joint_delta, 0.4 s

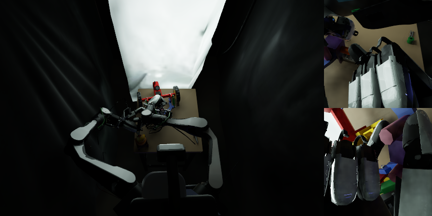R joints -12 -118 90 -68 -80 -13, 483 28 76, 0 0 -100, -100 4 0, 22, tips 49 93 60, 51 46 65, 27 74 -2, 39 71 -18, 48 69 -36. L joints 42 -56 83 92 -77 127, 425 132 150, 72 -62 -31, -69 -60 -40, 37, tips 32 -111 65, 36 -39 73, 25 -74 9, 40 -72 -4, 57 -69 -15. Camera -100 38 1163, 49 -1 -87, 1 -100 1

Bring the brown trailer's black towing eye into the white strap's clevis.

R537545439523473478506t500500500i500500500r500500500l500500500 L494527455498512413508t500499500i500500500
